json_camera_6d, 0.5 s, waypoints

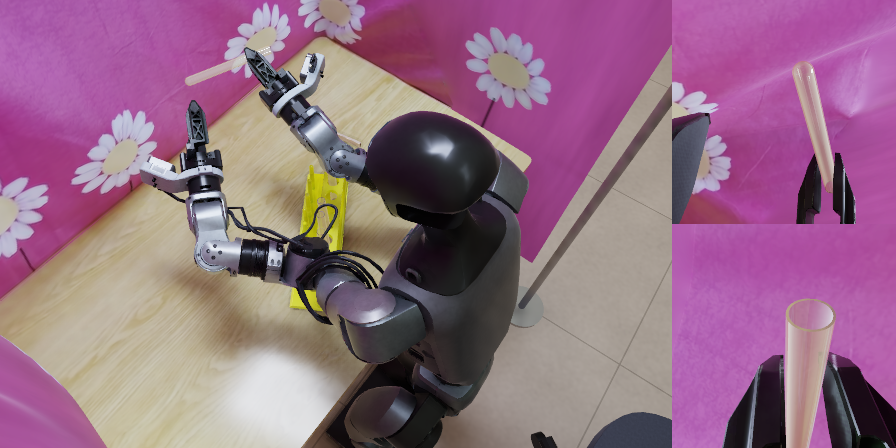R -141 -274 976, -64 -77 5, -3 9 100, 14. L -224 -164 949, -20 -94 29, 21 -33 -92, 81. Camera 1027, 2 -51 -86
{"right": {"position": [-0.141, -0.274, 0.976], "rotation": [0.769, -0.634, 0.079, -0.026, 0.092, 0.995], "gripper": 0.014}, "left": {"position": [-0.224, -0.164, 0.949], "rotation": [-0.956, 0.124, -0.267, 0.214, -0.332, -0.919], "gripper": 0.081}}

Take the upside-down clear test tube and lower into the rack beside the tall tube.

{"right": {"position": [-0.097, -0.225, 0.969], "rotation": [0.382, -0.865, -0.325, 0.048, -0.333, 0.942], "gripper": 0.000}, "left": {"position": [-0.168, -0.086, 0.956], "rotation": [-0.701, -0.481, -0.527, 0.646, -0.115, -0.754], "gripper": 0.082}}
